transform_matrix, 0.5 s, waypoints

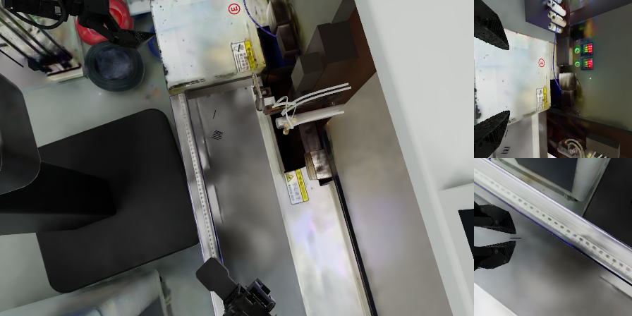R 249 -418 19, 1 -1 -100, 90 44 0, 14. L 268 219 179, 81 -14 -57, -17 -99 1, 95. Camera 280 -243 887, 6 15 -99, 94 -34 0
right matrix: -0.442 0.897 0.008 0.249 0.897 0.443 -0.011 -0.418 -0.014 0.002 -1.000 0.019; gripper: 0.014
left matrix: 0.564 -0.169 0.808 0.268 -0.089 -0.986 -0.143 0.219 0.821 0.009 -0.571 0.179; gripper: 0.095

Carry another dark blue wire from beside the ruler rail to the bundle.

right matrix: -0.445 0.896 0.006 0.249 0.896 0.445 -0.008 -0.416 -0.010 0.001 -1.000 0.013; gripper: 0.015
